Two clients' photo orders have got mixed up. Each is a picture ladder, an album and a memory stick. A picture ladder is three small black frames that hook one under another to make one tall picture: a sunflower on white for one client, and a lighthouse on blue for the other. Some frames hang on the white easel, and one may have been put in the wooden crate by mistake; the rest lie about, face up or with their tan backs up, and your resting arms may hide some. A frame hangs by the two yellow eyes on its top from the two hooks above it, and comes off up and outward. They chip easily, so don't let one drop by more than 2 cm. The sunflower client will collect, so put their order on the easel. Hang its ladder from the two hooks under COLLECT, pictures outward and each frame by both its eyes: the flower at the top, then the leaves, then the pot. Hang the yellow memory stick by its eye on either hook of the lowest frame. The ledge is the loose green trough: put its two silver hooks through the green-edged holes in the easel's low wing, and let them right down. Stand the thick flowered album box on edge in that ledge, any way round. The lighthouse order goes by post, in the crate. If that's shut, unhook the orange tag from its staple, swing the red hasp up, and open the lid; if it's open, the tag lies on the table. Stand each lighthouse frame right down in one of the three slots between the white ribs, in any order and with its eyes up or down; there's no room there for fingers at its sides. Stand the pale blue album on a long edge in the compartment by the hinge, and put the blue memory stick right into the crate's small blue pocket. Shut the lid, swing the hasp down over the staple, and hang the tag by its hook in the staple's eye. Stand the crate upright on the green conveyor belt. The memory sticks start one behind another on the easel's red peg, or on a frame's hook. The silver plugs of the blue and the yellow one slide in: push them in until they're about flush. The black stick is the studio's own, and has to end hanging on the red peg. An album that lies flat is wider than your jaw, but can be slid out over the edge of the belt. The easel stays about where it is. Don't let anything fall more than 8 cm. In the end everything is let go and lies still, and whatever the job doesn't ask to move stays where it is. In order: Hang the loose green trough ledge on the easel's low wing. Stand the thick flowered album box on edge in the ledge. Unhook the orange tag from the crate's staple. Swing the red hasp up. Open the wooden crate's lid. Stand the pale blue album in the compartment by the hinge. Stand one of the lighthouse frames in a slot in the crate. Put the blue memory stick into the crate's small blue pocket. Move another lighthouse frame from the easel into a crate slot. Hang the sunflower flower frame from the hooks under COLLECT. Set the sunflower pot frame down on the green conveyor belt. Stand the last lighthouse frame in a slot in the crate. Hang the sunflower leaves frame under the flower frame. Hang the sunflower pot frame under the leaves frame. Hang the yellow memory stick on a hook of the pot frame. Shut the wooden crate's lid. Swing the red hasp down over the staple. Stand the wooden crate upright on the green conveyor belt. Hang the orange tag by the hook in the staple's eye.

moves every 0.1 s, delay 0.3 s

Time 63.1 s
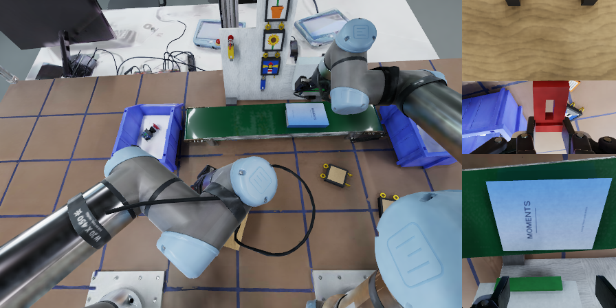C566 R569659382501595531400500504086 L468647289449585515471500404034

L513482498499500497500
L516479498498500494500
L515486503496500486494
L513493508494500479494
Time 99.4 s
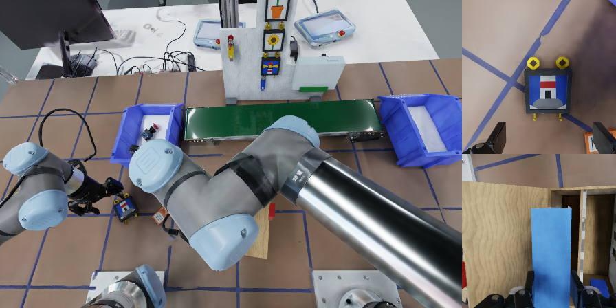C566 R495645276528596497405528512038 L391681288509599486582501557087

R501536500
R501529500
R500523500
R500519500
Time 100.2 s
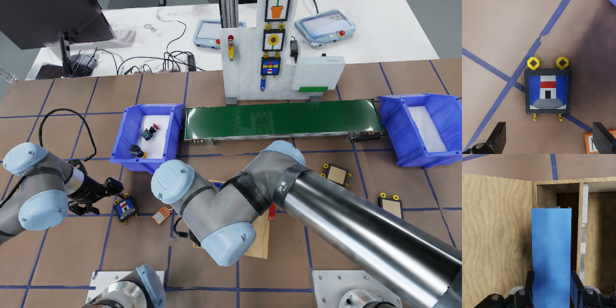C566 R495663276528596497405528512038 L391681288509599486582501557087

hold
hold
hold
hold
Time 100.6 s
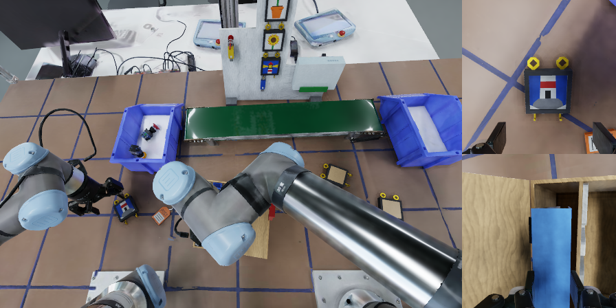C566 R495665276528596497405528512038 L391681288509599486582501557087

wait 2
R499499500500501500514
R499499500500501500509
R499499500500501500509
R499499500500501500509
R499499500500500500506
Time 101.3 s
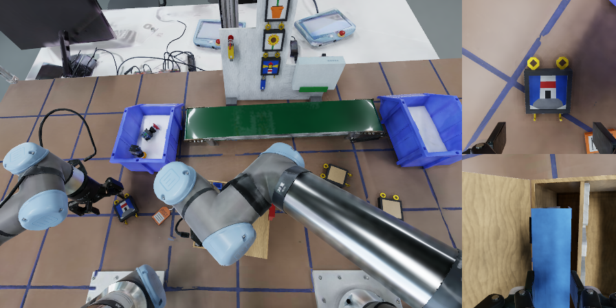C566 R496665276528596497405528512038 L391681288509599486582501557087

hold
hold
hold
hold
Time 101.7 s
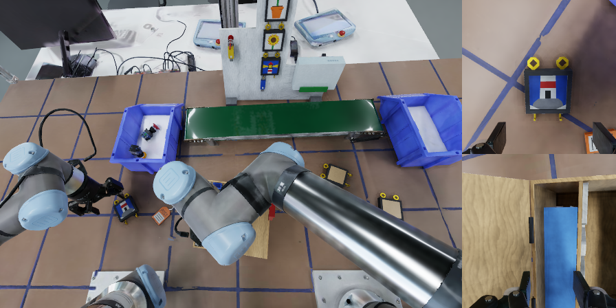C566 R496665276528596496405528513047 L391681288509599486582501557087

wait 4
R501493500
R501486500
R501469501500503501500
R500453503501505501500
R499448509503516503500
R499447515504526505500
R498449521506539507500
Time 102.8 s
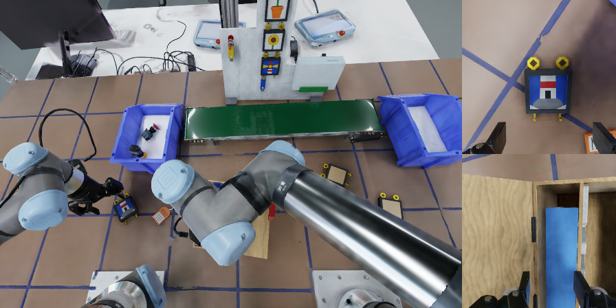C566 R496662276528596496405528512048 L391681288509599486582501557087

R498452526508548509500
R498453529509554510495
R498453531510557510495
R497453532510559510494
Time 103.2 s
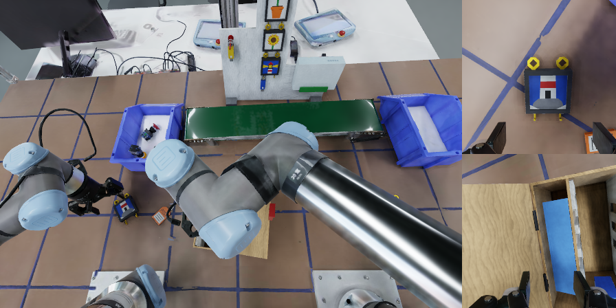C566 R495650279524597494408524531048 L391681288509599486582501557087

R497453533510559511490
R497456531509556510500
R498459530508553510500
R498467525507543508500
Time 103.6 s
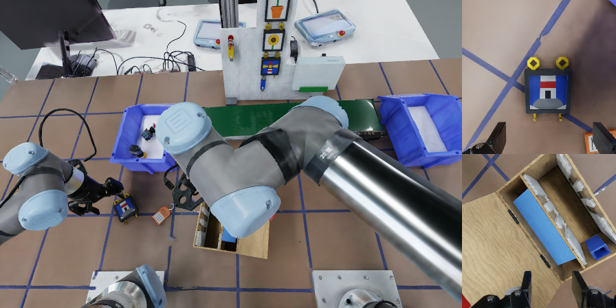C566 R495640285514599494426515566044 L391681288509599486582501557087

R499473520506534507500
R499482513504522504500
R500488508502514503500
R500493504501507502500
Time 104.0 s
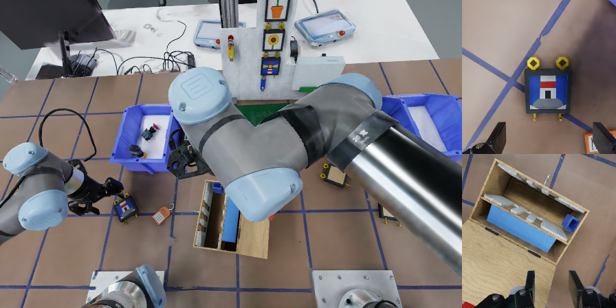C566 R494630293504600498466504594038 L391681288509599486582501557087

R500496503501504501500
R500497502
R500498501
R500498501
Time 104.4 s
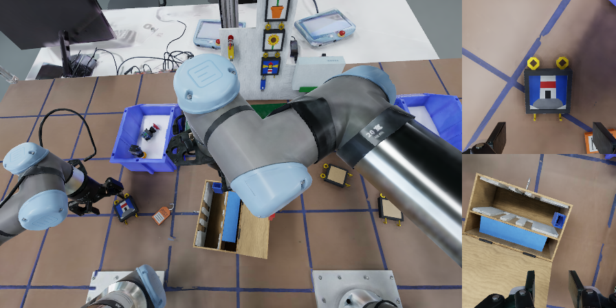C566 R494627295501600500480501598038 L391681288509599486582501557087

hold
hold
hold
hold
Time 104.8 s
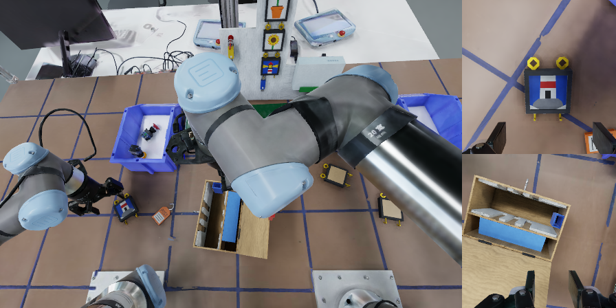C566 R494626296500600500482500598038 L391681288509599486582501557087

hold
L501507499
L502515499
L504532497
L506547496
L507554495
L508556494
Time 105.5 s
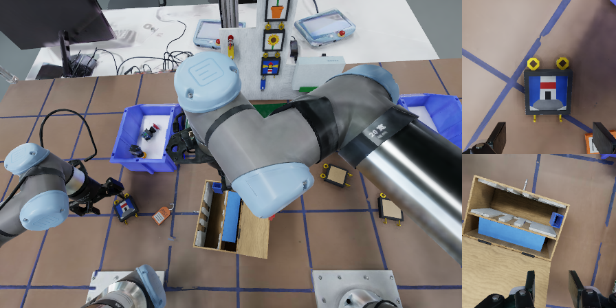C566 R494626296500600500482500598038 L391682288509599486582501557087

L507549494
L506542494
L504532495
L503524496
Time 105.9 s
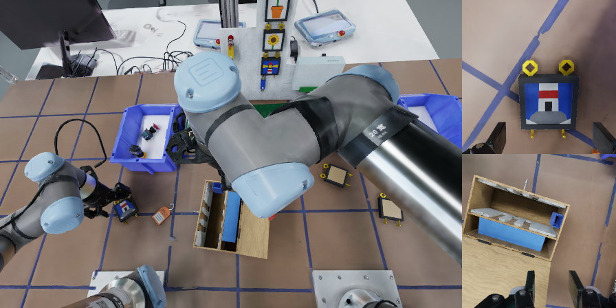C566 R494626296500600500481500598038 L392692288509599486582501557087

L502516497
L502510498
L501506499500499500472
L501503499500499500472
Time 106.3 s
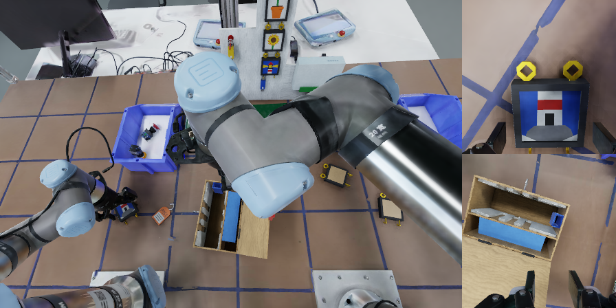C566 R494626296500600500481500598038 L393702286509599486582501557087

L501502499500499500472
hold
L501501500500500500487
L502498498500500500488
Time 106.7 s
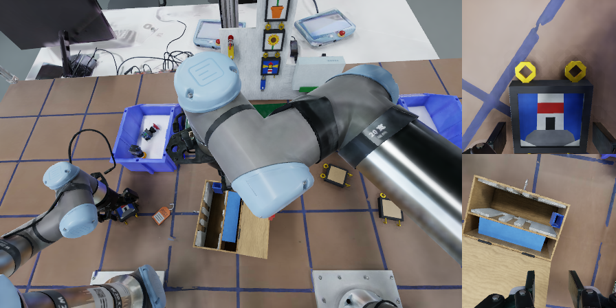C566 R494626296500600500482500598038 L394704286509599486582501558080

L501493499500500500488
L501487499
L501476499
L500466500
L500465501
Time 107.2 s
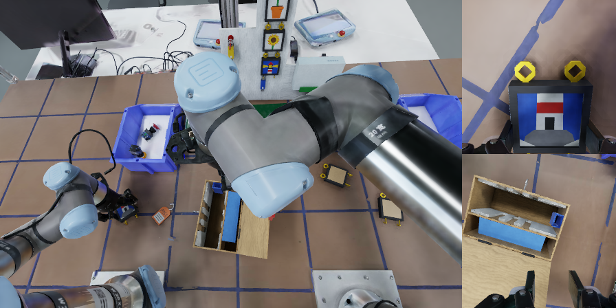C566 R494626296500600500482500598038 L394704286509599486582501558072

L500467501
L500476500
L500484500
L500490500
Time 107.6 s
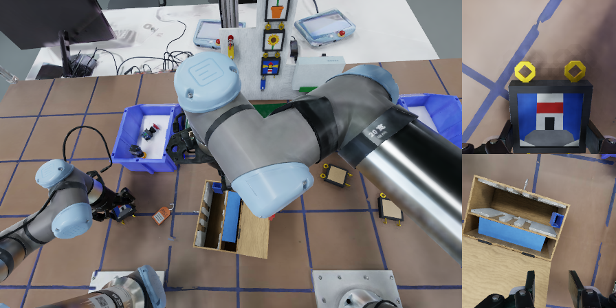C566 R494626296500600500482500598038 L394697286509599486582501558072

L500495501
L499497501
L499498501
hold
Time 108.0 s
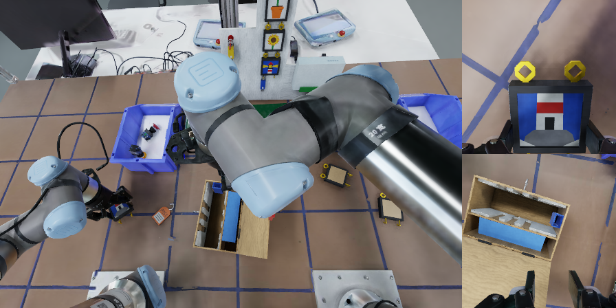C566 R494626296500600500482500598038 L394693285509599486582501558072

hold
hold
hold
hold
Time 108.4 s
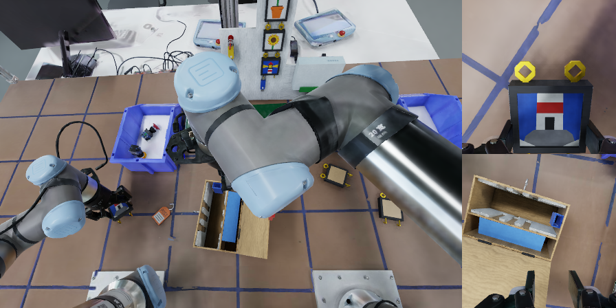C566 R494626296500600500482500598038 L394692286509599486582501558072

R498499504498503501500 L507496503503504500490
R495498507496507501500 L513492507506508500490
R488496517491516503500 L530480516514517498490
R482493526487523504500 L545470523521526497490
R474491536482533506500 L562459532529535496490
R469489544478540507500 L574450538534542496490
R464488550475546507500 L582444542538547495490
R462487554473549508500 L587440544540550495490
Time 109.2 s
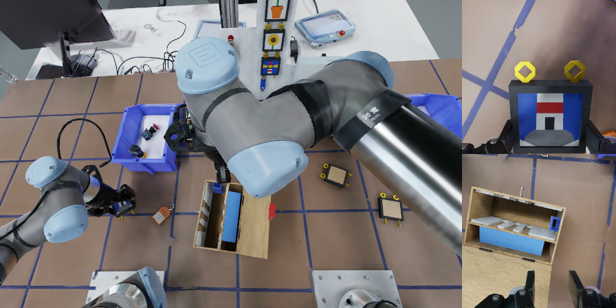C566 R492625299498600494492506600038 L400688289509599495588494547072

R461487556473550508500 L590438545541551495490
R461487556473550508500 L591437545542551495490
R464488551475546507500 L592437545542552495490
R468489546478541507500 L592436544542552495490
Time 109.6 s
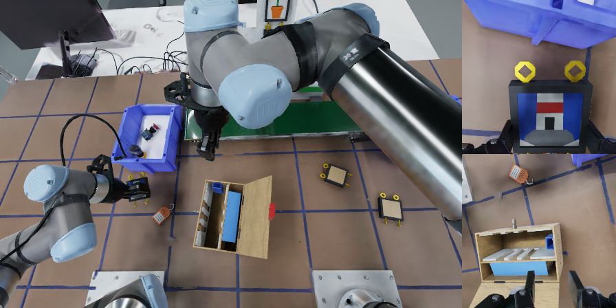C566 R484623310486597478526525593038 L418676299516597520598482508072

R472498533482532505500 L588439541540549495490
R475507522487524504500 L583442539538547495490
R480514511491515503500 L568452532532538496490
R483519502495509502500 L555461525525531496490
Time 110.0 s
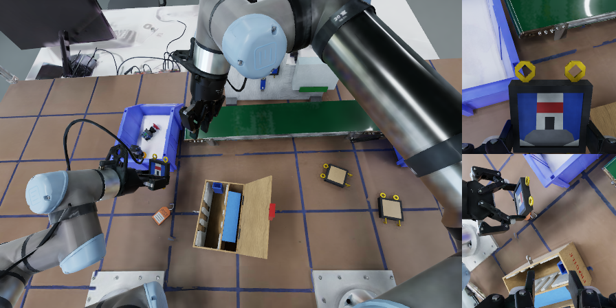C566 R475620323469589467556545570038 L440661310535584541590482460072

R489516499497505501500 L536474516517520497490
R493512498 L522484509510512498490
R495507498 L512492505506507499490
R497504499 L506496502503503500490
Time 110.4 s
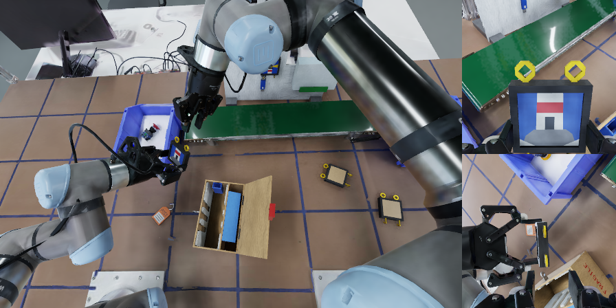C566 R470622326461585465564552556038 L457649318553570547571494429072

R499502499 L503498501
R499502500 L502499501
hold
hold
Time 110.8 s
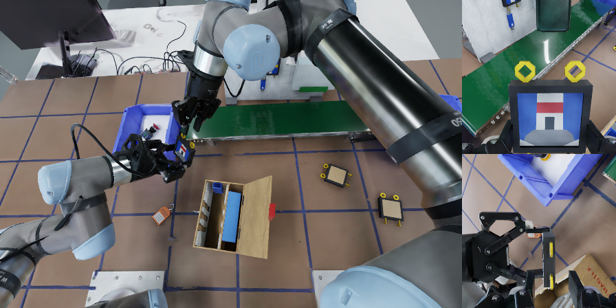C566 R469625326460585465565553554038 L461646319557567548565498424072

hold
hold
hold
hold
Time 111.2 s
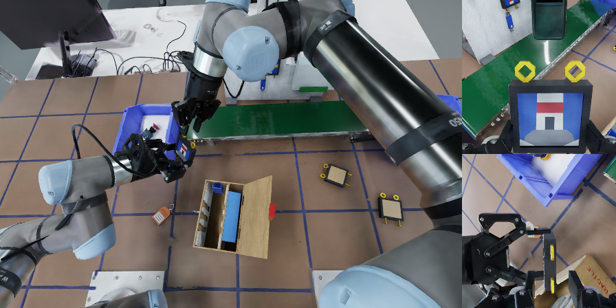C566 R469625326460585465565553554038 L462646319558566548565499424072

R498504498
R496510495
R493519492
R490526488
R489527487
R489526487
R490521490
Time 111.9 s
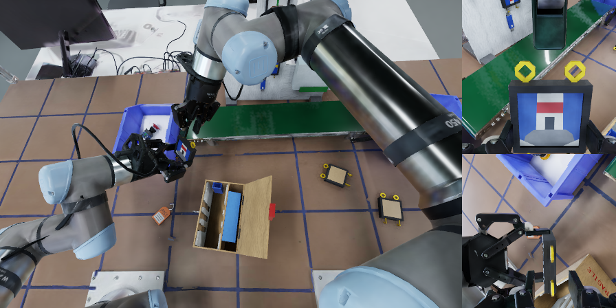C566 R468627325461585464565553554038 L462646319557566548565499424072

R492516492
R495510494
R497506496
R498504498500500501466
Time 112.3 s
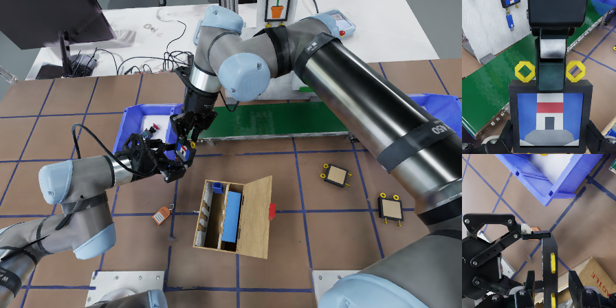C566 R465634322461585464565553554038 L462646319557566548565499424072

R499502498500500501466
R499501499500500501466
hold
R500499500500500500477
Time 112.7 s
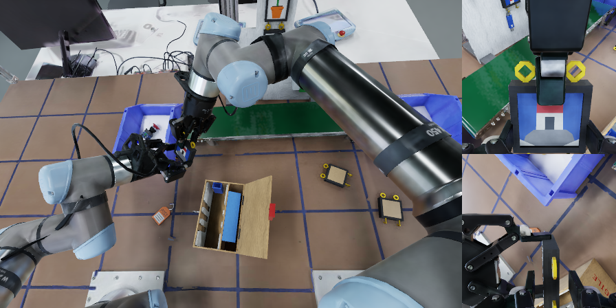C566 R464636322460585464565553554038 L462646319557566548565499424072

R501499500500500500487
R501499500500500500487
R501499500500500500487 L500500499500500500516
L500500499500500500516
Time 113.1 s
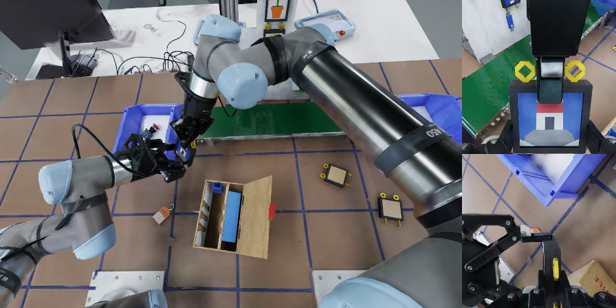C566 R464636321460584464565554554016 L462646319557566548565499424072

L499500499500500500516
L499500499500500500516
L495495496499500500507
L491490492
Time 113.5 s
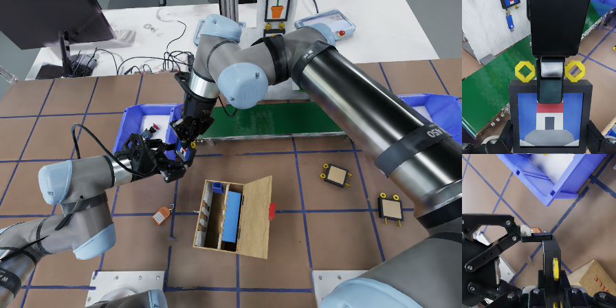C566 R464636321460584464565554554016 L462645319558566548565499424076

L481478484
L472467478
L461462482495495504500
L454460487491490507500
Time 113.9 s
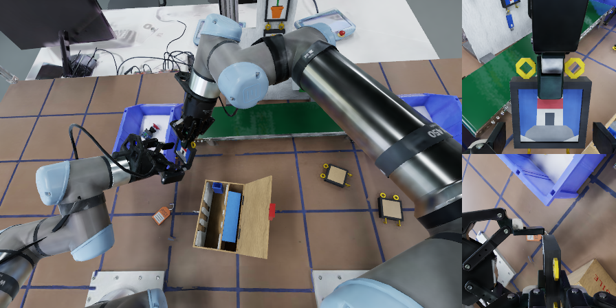C566 R464636321460584464565554554016 L461645318557567548565499424088

R503501494503496499490 L447464501484482513480
R506501487506493498490 L443469512478475518480
R515501469514483496490 L441473521474471521460
R522501453521475495490 L441475526472468523460
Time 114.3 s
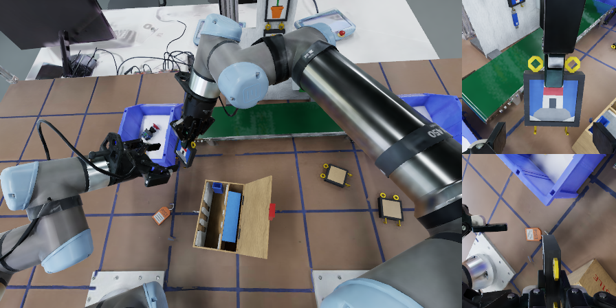C566 R464636321460584464565554554016 L452637314554570547567498426088

R531502436529466493490 L449480525475472520467
R537502423534459491490 L459483522480477517473
R540502420536458490490 L472488515487484511487
R540502420536457490490 L483492510492490507493
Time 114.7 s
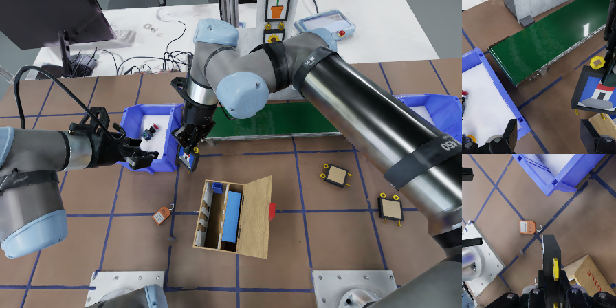C566 R467636315466589469559546566016 L438631319531586540582496443060

R534507432530464492490 L491496505496495504500
R529511444525470493490 L496498503498498502500
R520524461517479495490 L499499502
R513536475511487497490
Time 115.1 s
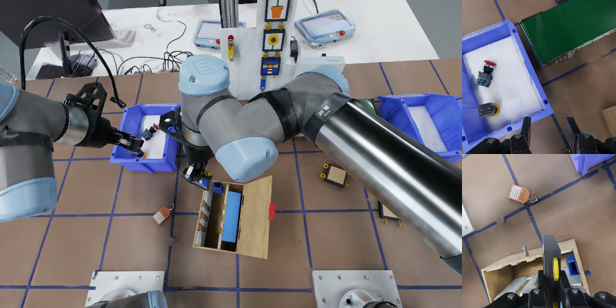C566 R476637297482597487534519592016 L430628323516593532590500457040

R507540486506493498490
R503540492503496499490
R501530496
R500521497
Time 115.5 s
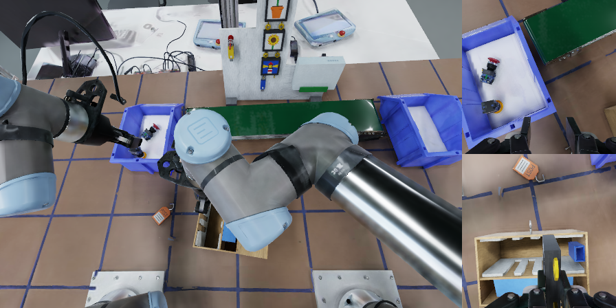C566 R481641286488599500516502599016 L430627323514594531591500458040

R500512498
R500507499
R500504499
R500503499
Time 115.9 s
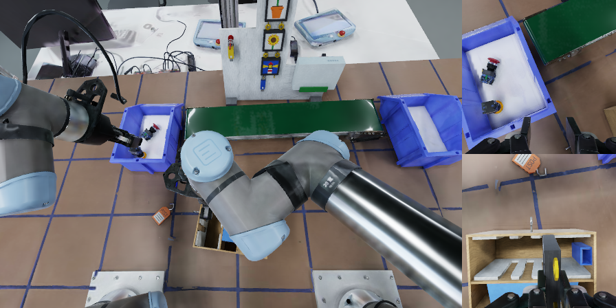C566 R481649285488599502514500599016 L430627323514594531591500458040

R500502499
hold
hold
hold
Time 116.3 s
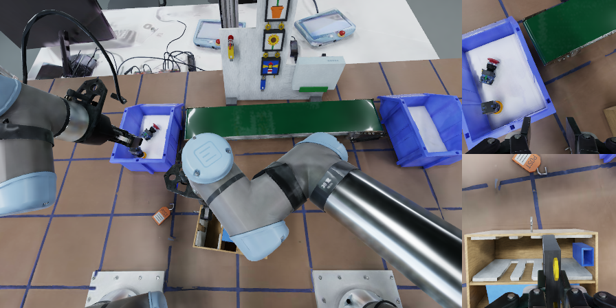C566 R481650285488599502513500599016 L430627323514594531591500458040

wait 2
R501504501
R502508501
R503510501
R504511501
R504511501
R503510501
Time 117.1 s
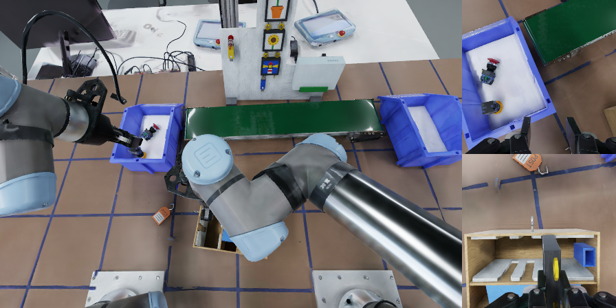C566 R481651284488599502513500599016 L430627323514594531591500458040

R501512501499500497490
R499513501499500495490
R497518502499501492490
R494522502499501489490
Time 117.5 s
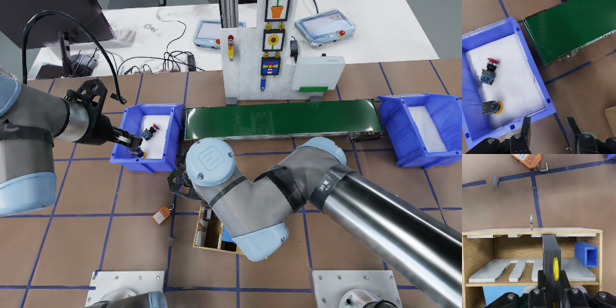C566 R482653284489599502513500599016 L430627323514594531591500458040

R495532502499501490490
R495540501499500492490
R497547501499500495490
R498552501500500497490
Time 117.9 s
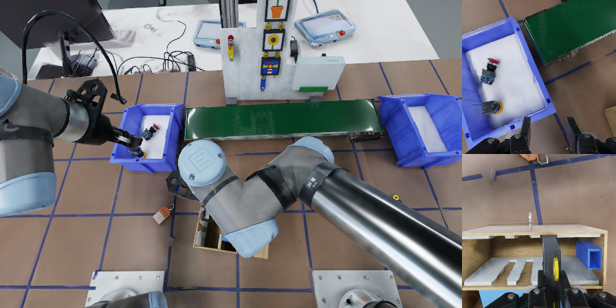C566 R482658285494600501513500599017 L430627323514594531591500458040

R499553500
R500553500
R500544500
R500535500
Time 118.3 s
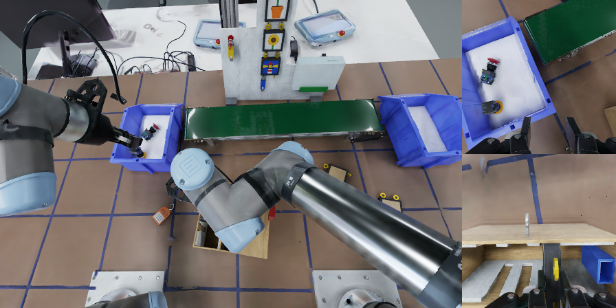C566 R481668285500600500513500599017 L430627323514594531591500458040

R500523500
R500514500
R500507500
R500503500
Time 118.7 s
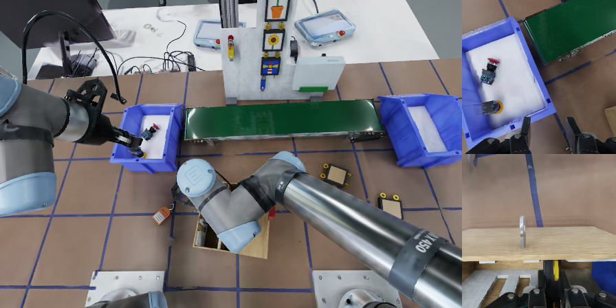C566 R481679285500600500513500599017 L430627323514594531591500458040

hold
hold
hold
hold
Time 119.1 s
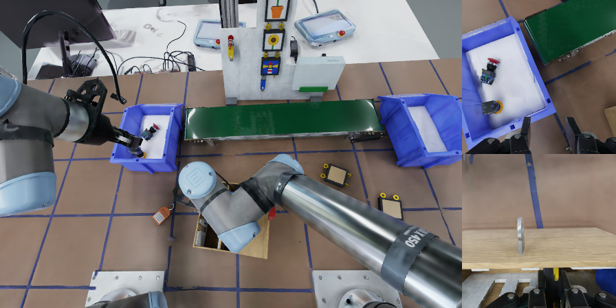C566 R481682285500600500513500599017 L430627323514594531591500458040

R500499500500500500514
R500499500500500500509
R500499500500500500509
R500499500500500500509
R500490500500500500506
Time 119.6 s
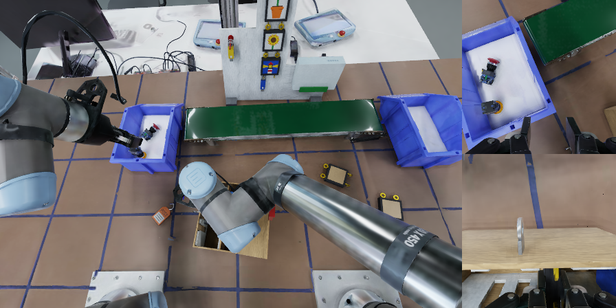C566 R481682285500600500514500599017 L430627323514594531591500458040

R500482501
R500463501
R500448500
R500442505
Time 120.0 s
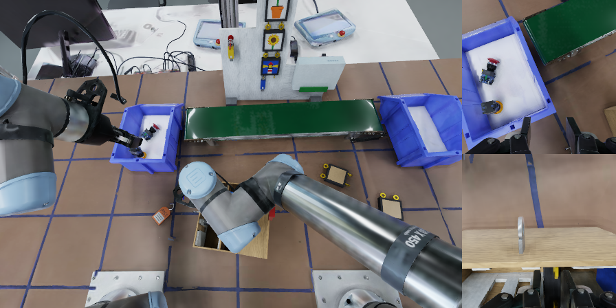C566 R481681285500600500514500599025 L430627323514594531591500458040

R500441509
R500446521500501501500
R501451533501503501500
R504463548502508502500
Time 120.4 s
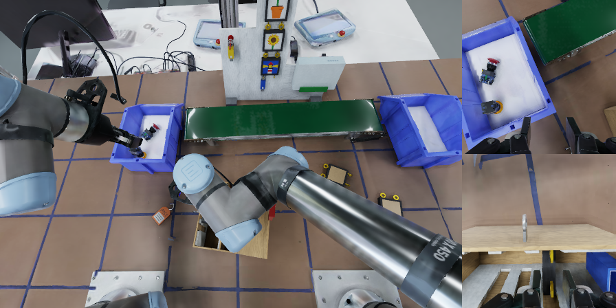C566 R481671285500600500514500599026 L430627323514594531591500458040

R507474560504513504500
R512483578506520505500
R515490592507526507500
R517492603509530508500
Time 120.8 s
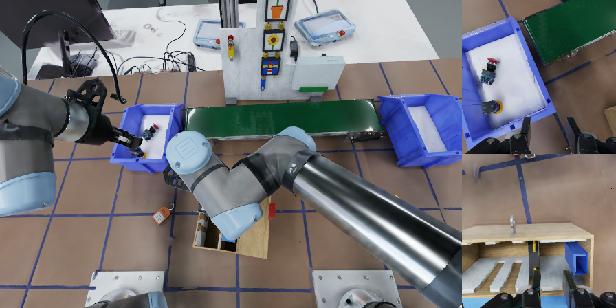C566 R481659292500600501516499599026 L430627323514594531591500458040

R519494610509532508500
R521495613510533509500
R522497615511534509500
R527501615514535511500
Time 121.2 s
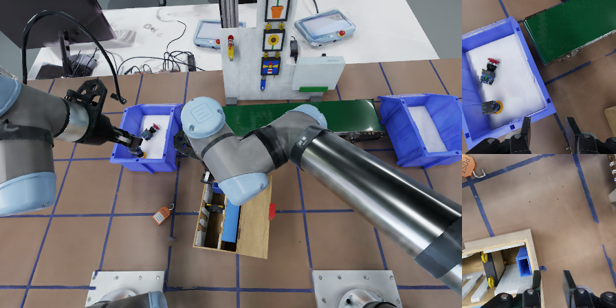C566 R484655312495600507535495594026 L430627323514594531591500458040

R531506614516536512500
R538514611521537515500
R544520608525538516500
R552528602529539518500
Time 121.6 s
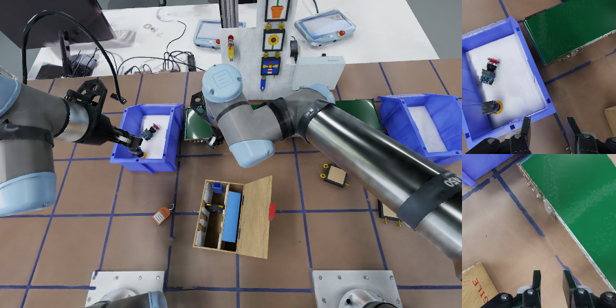C566 R489654336492598517557491582026 L430627323514594531591500458040

R558536596533539519500
R564542590536539520508
R568546584539538521508
R568546576539536520516
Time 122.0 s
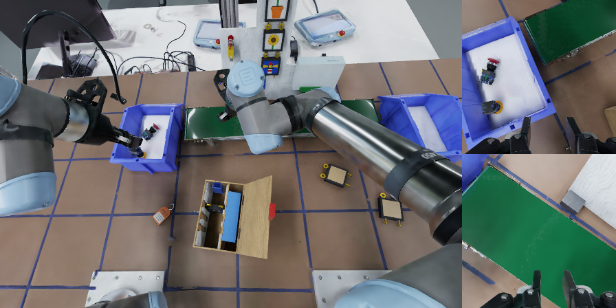C566 R500658365489591541583486554026 L430627323514594531591500458040

R566545569538534519516
R555538554531528516513
R545531542525522513511
R530521527517515509505
